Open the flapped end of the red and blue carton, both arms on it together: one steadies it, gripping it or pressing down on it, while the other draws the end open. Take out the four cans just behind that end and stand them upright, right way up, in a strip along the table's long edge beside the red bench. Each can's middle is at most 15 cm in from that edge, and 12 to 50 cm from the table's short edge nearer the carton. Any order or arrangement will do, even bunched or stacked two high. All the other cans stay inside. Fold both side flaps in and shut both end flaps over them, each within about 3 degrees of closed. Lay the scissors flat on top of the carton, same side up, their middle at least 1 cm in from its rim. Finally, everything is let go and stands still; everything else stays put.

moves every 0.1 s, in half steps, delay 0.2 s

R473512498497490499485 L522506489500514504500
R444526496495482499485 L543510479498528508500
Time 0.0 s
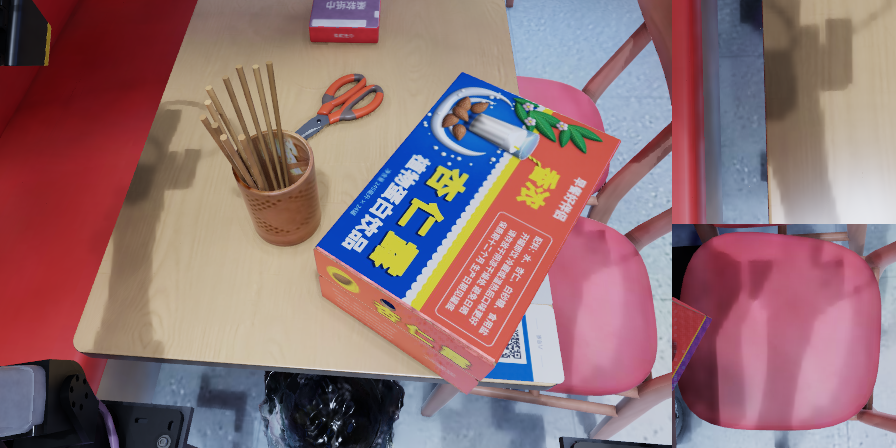C559 R599567323505588548599500489094 L420567337503588547600501492094

R447524497496482500492 L540510478498528508500
R441518496499482498485 L545508473500532512493
R440516497502482499485 L548512467498536513493
R447514497502486499492 L541512471497530511495
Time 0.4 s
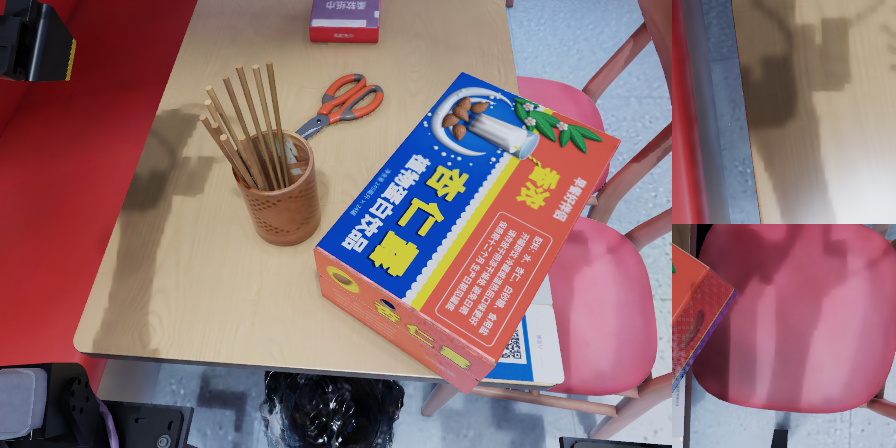C559 R592571322501590543600500498076 L426568335506589546598503480093

R442516497500484500484 L543510470500534512495
R440518501500482500485 L545514466498536513500
R447516501502484499492 L535514469497530511500
R443518499500484500484 L543512470497532511500
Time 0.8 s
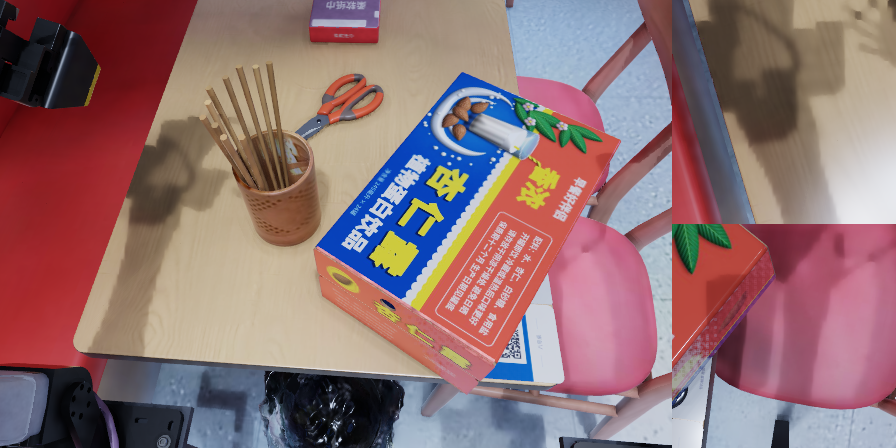C559 R583575321497591541600500509054 L434570332509589544593508464085

R439518499502484499485 L546514468497536514500
R448514499502486499493 L538514470497530511500
R443518499500484500484 L540514466498532513492
R440520501500484500484 L541516464497534514492
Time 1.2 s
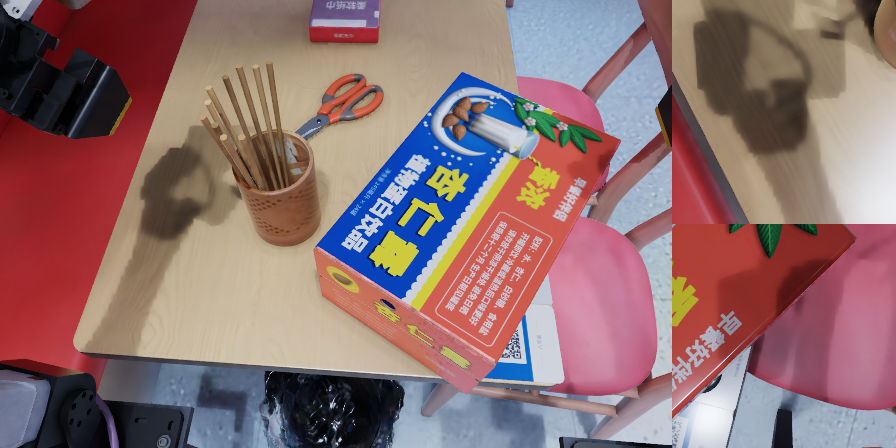C559 R572580321492593537598500521036 L442571328513590541584513447084

R447518501500486500492 L533514469498528513495
R444528503498486501488 L536516467497532514495
R440536506497486502488 L539518465496534516500
R434550507496484500487 L552520459496542516494
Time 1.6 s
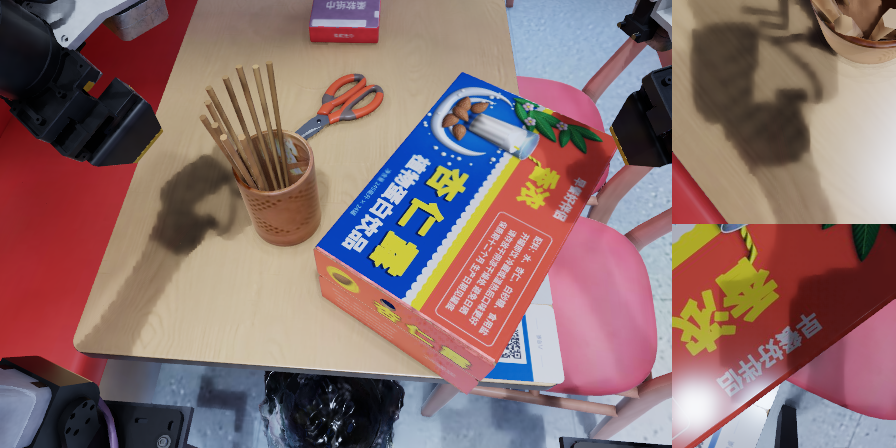C559 R564583320489593535595500531020 L450573324515591539573516434076

R436556510498484501494 L558524456494546517500
R452564517501492502500 L555528460494544520494
R462568523 L555528463495544522495
R475546524 L555528463495546522493
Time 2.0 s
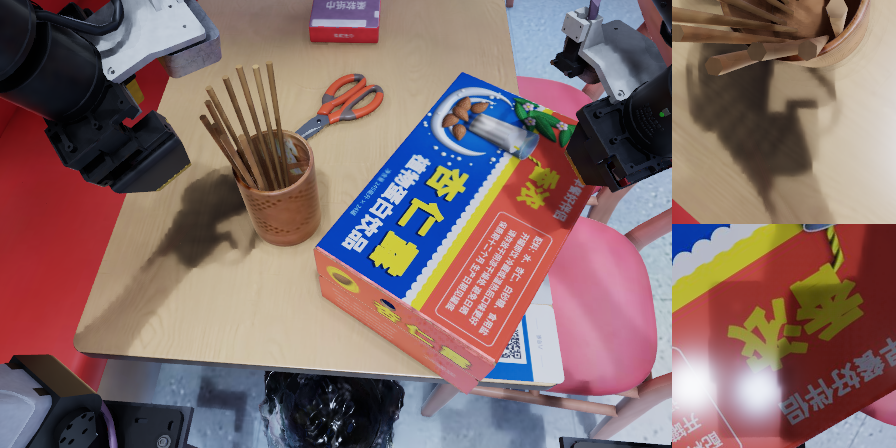C559 R555590319486594530592501540000 L459575319518592536557520420069

R483520522507502503500 L553526464495546522500
R488498519507502503500 L553524464496546521494
R493496511505502501500 L554520465498546520500
R494498506 L556514464499546517494
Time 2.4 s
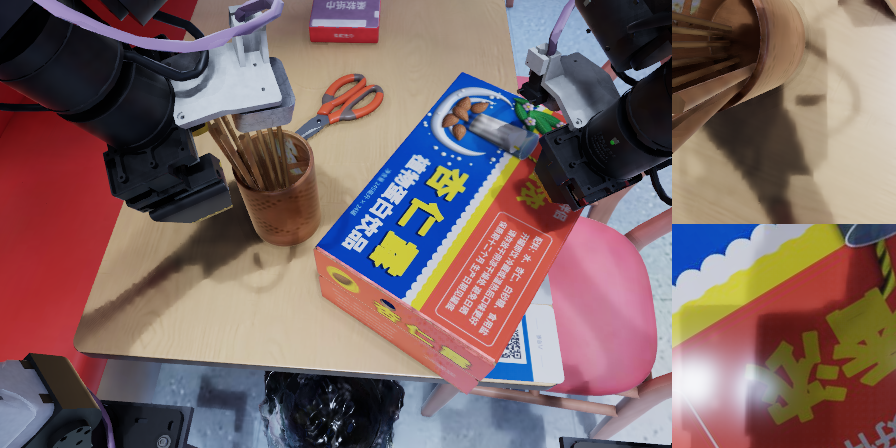C559 R551599321486595529591501541000 L472579312518594528529522407060

R494498506 L557512466499546517495
R496498505 L557512466499548517493
L557514466497548518500
L557514466498550520494
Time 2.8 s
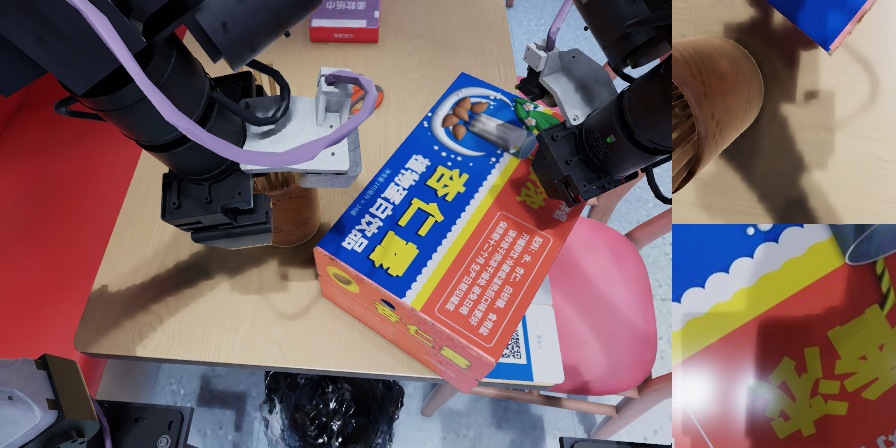C559 R550599322485594531591501541000 L481582307517596523506522403054

L556514464498550520500
L555516463498550520494
L552518462497548518495
L549522466497546518493
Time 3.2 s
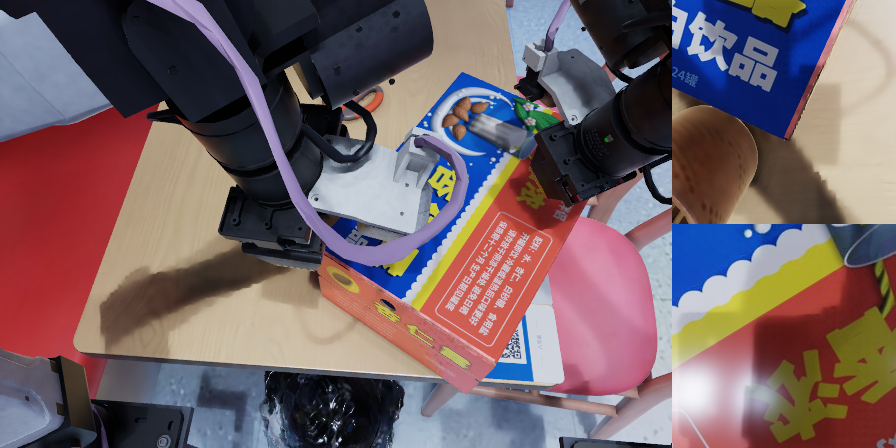C559 R550599322486594531592501540000 L493585302514597518480521404046

L547524465497544518500
L540530466496538516500
L531534470497532514500
L519530477497524511500
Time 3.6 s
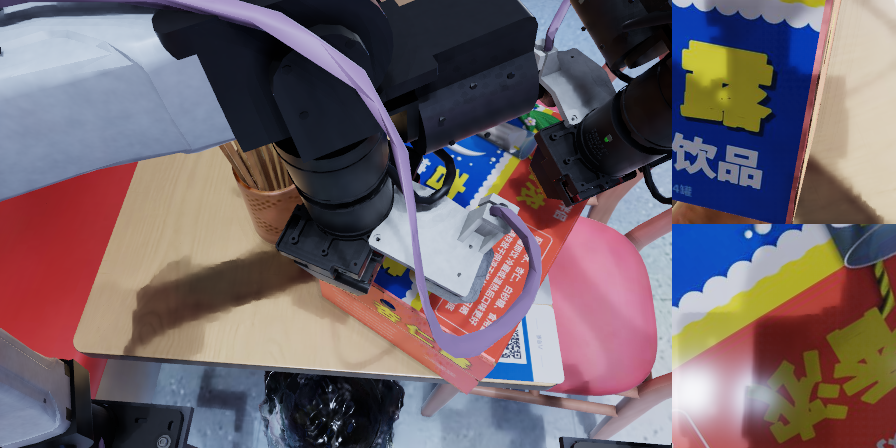C559 R550599322486594531592501540000 L504590296511598514454518413038

L514528485498516508500
L507528489497510507500
L503532489497506507500
L500534488497504507500
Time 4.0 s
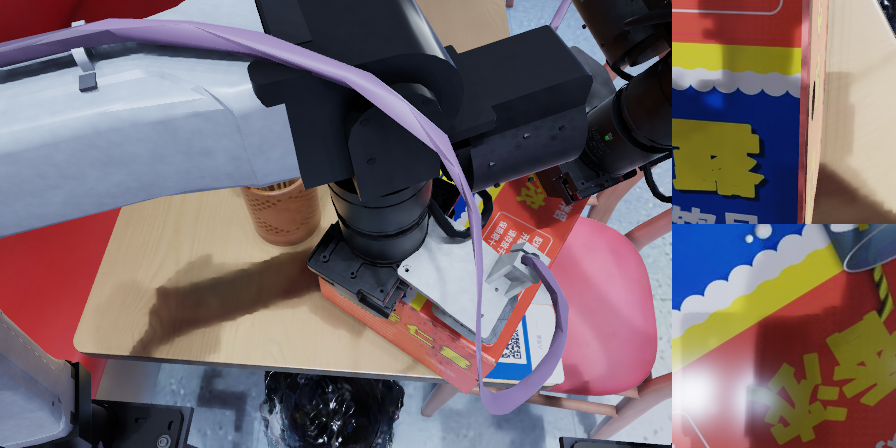C559 R550599323486594531592501540000 L509593294509599513444516419038

L500532488497502507500
L500528488497502507500
L498528489497502507500
L498528489497502507500
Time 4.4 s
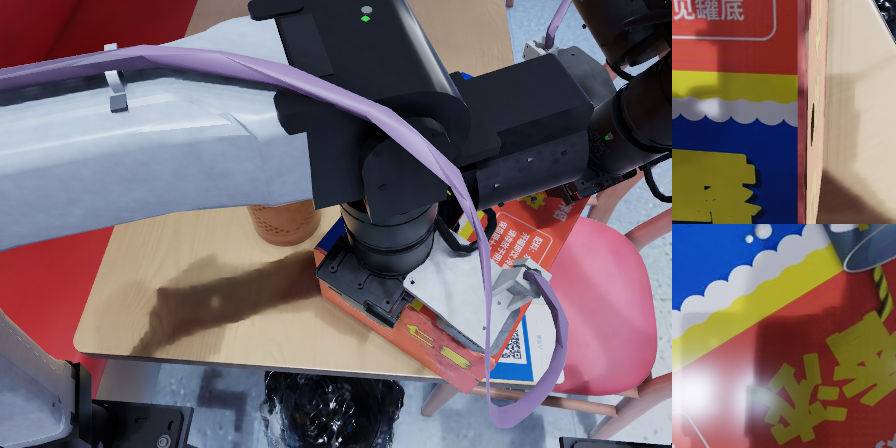C559 R550599323486594531592501540000 L510597293509599513443516419038

L497524490498502508500
L495518491497500507500
L493514492497500507500
L491514493498500508500
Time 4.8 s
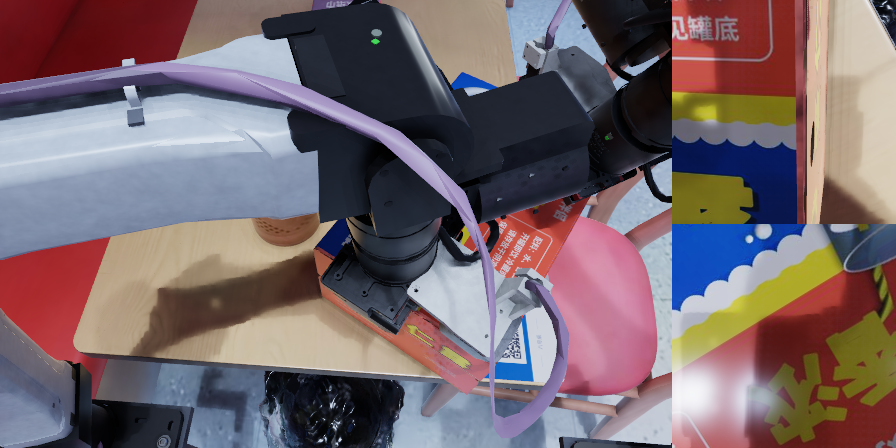C559 R550599323486594531592501540000 L511599292510599513442516420038

L489512493498500508500
L489512493498500508500
L489512493498500508500
L491510496497500507500
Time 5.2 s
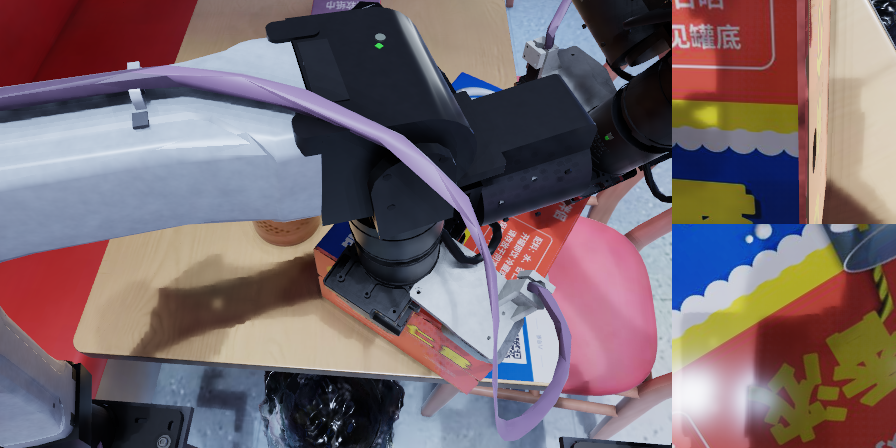C559 R550599323486594531592501540000 L511599292510599513442516420038

L492506498
L495502499
L496500500
hold
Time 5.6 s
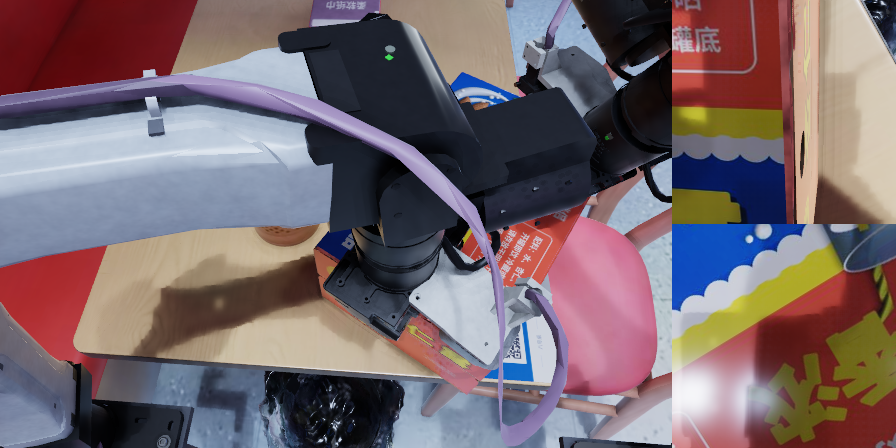C559 R550599323486594531592501540000 L510601292507599513442515420038

hold
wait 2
R499520498 L502518499508500493500
R499534498 L502532499516500488500
R499538498 L504526502517498485500
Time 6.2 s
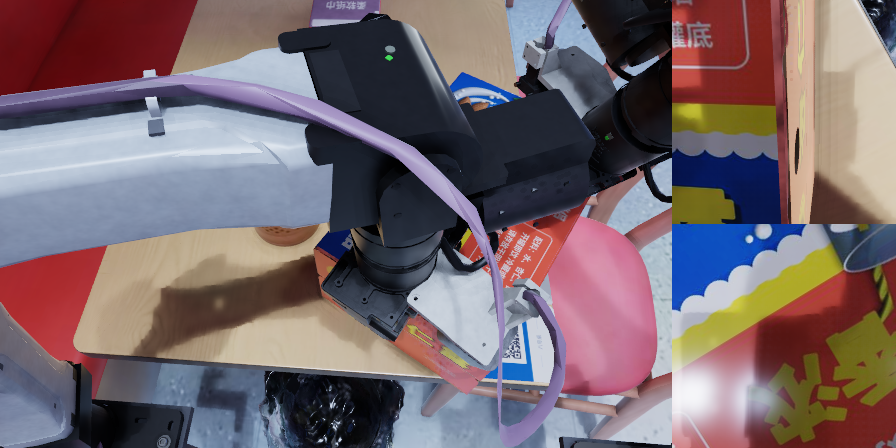C559 R550599323486594531592501540000 L510601292506599512442514420038

R501538497 L519504508521498476500
R500530500 L529490513522498470500
R500528500 L524494513521498473500
R499524498 L522492510517498478500
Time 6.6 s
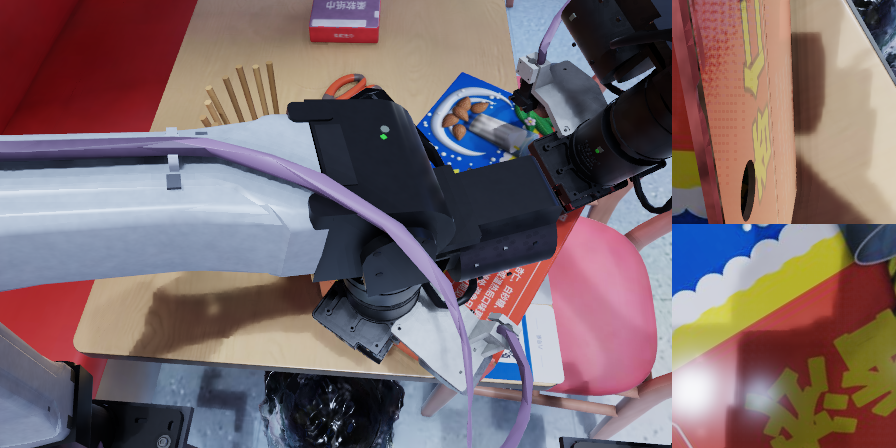C559 R550603322486594530591501541000 L507610290505599516441516421038

R499522498 L520496509513498483500
R501522497 L520500509510498485500
R503520498 L520502509508498486500
R503520498 L520506509506498487500
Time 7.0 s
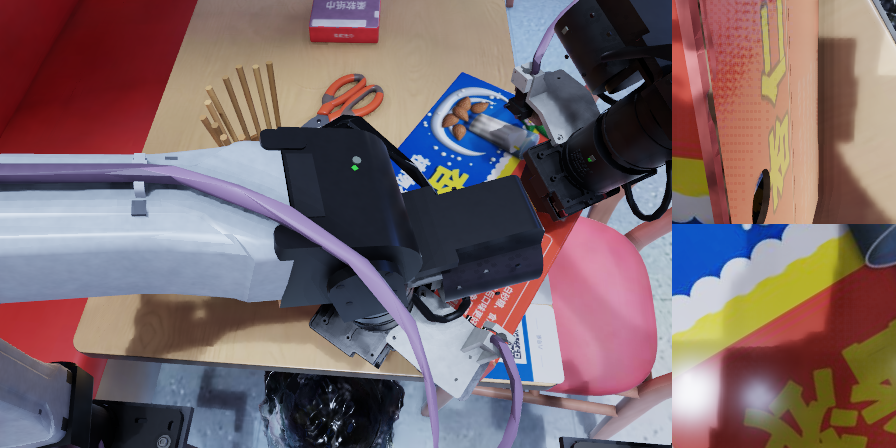C559 R550605322486594531591501541000 L508610291511597522442524422038

R503522498 L519512508505498490500
R502520496 L519512508504498491500
R502516496 L519512508505498492500
R503510498 L519510508503498493500
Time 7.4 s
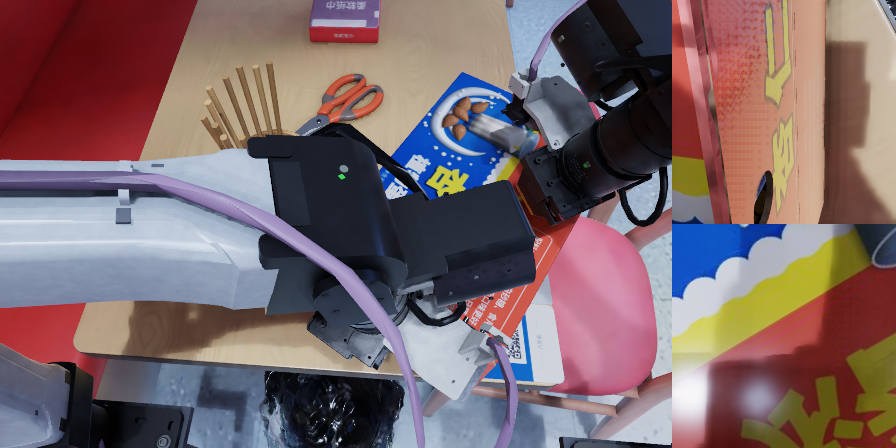C559 R549607323485594531591501541000 L508611291513596524443527423038

R502510496 L519510508503498493500
R504510495 L519510508502498492500
R504510495 L519510505502500492500
R504508495 L519510505502500492500
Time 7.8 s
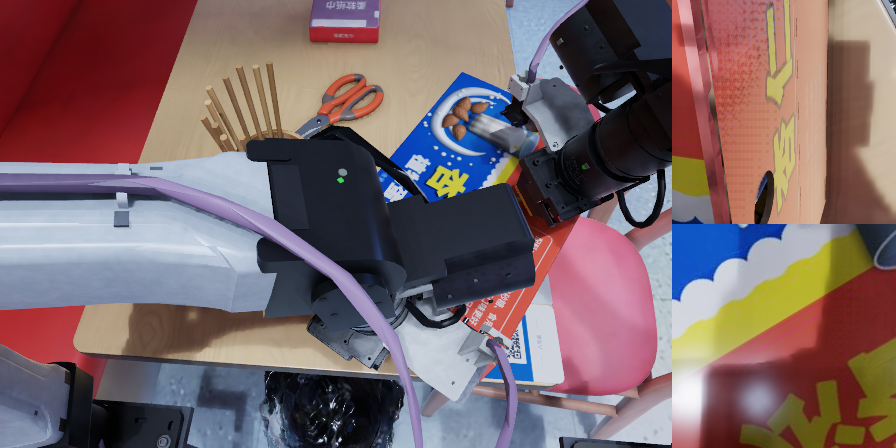C559 R549608323485594531591501541000 L508611291513596525443528423038

R502506496 L519510505503500493500
R502506496 L517510506503498493500
R502506496 L517510506503498493500
R502506496 L517510506501498495500
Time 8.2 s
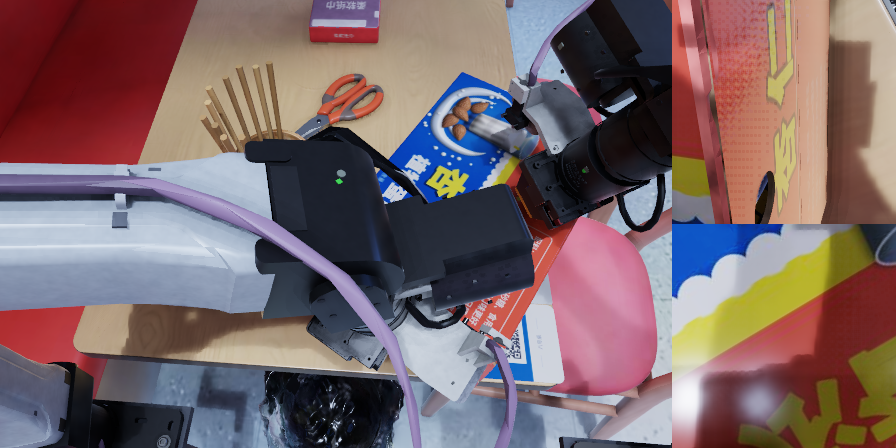C559 R549609323485594532591501541000 L508611291514596525443528423038

R502506496 L519510505501500495500
R502506496 L516512504501500495500
R502506496 L516512504501500495500
R502506496 L512512497501500495500
R502506496 L505512490
R502506496 L500512484
R502504496 L495512480
R502506496 L489512474
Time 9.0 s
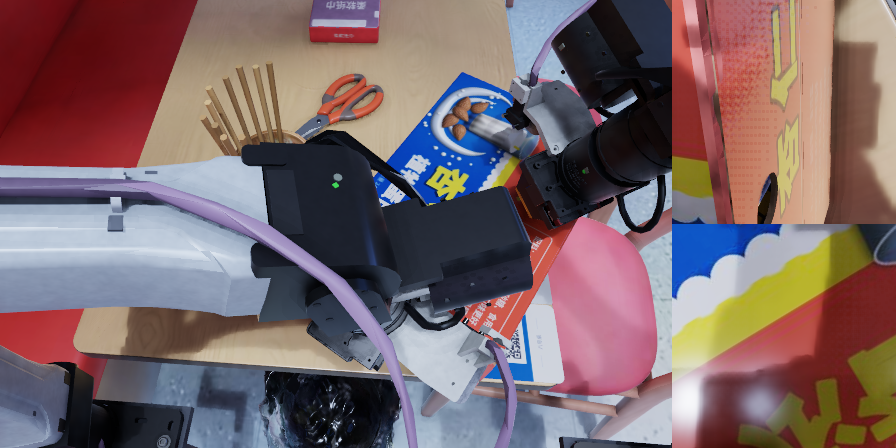C559 R549609323485593532591501540000 L508611291515596526443529423038

R502506496 L484510470
R502506496 L483508468
R502504496 L484508470
R502504496 L485508474
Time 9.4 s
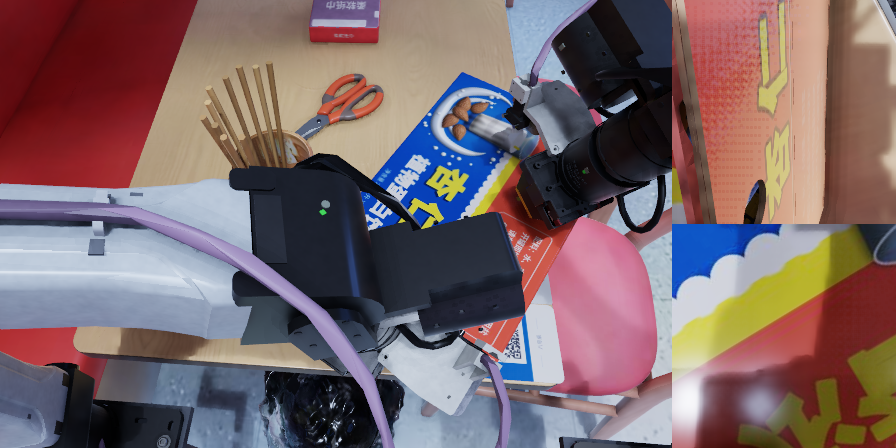C559 R549609323485593532591501540000 L507611288517594528445533423038

R502504496 L486508476
R502506496 L485508474
R502506496 L485510474
R502504496 L489508481
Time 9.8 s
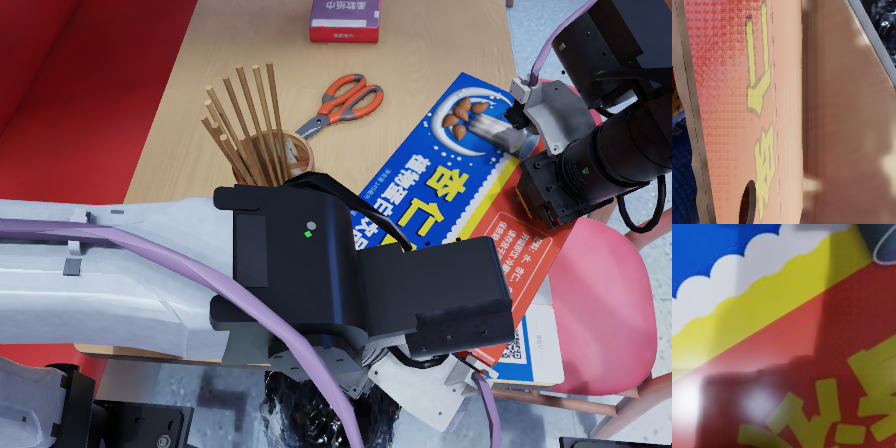C559 R549609323485593532591501540000 L505612286517595528444532423038

R502504496 L492506486
R502504496 L495506491
R502504496 L496506493
R502504496 L496504493
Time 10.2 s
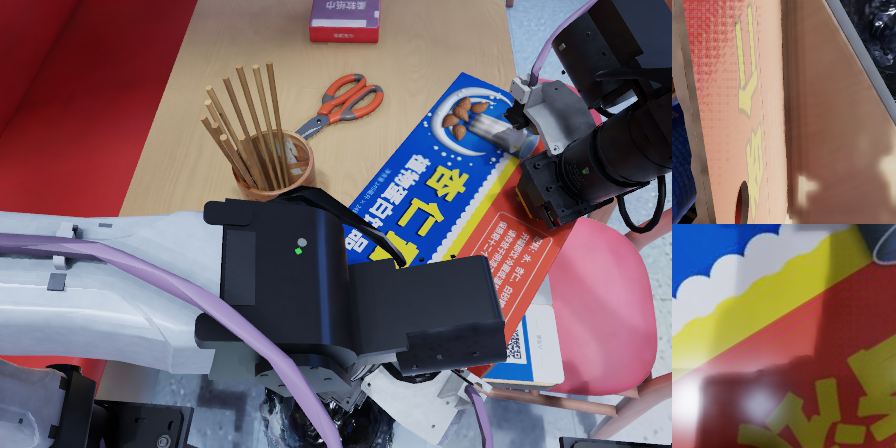C559 R549609322485593532591501540000 L504612284516595528444532423038

R502504496 L496504493
R501504497 L496504493
R501504497 L497504495
R501504497 L498504497
R501504497 L498504497
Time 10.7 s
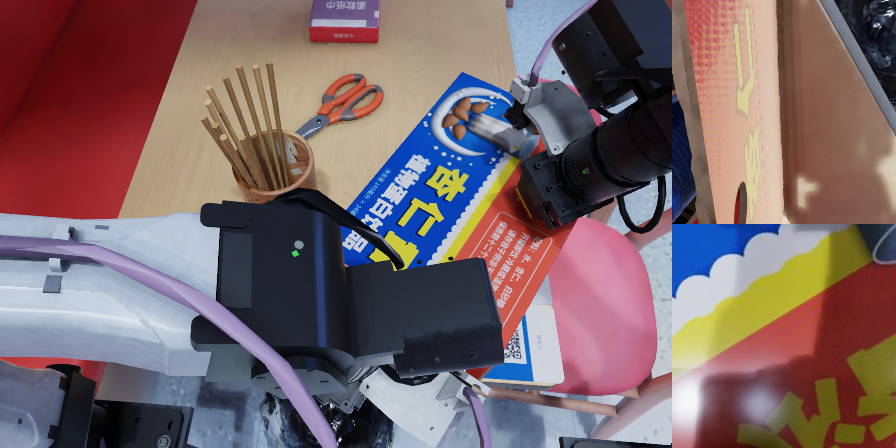C559 R550609322485593532591501540000 L504612283516595527444532423038

R501504497 L499504498
R501504497 L499496498490500506500
R501504497 L500488500484500512500
R501504497 L503478498475500517500
R501504497 L508470505475500517500
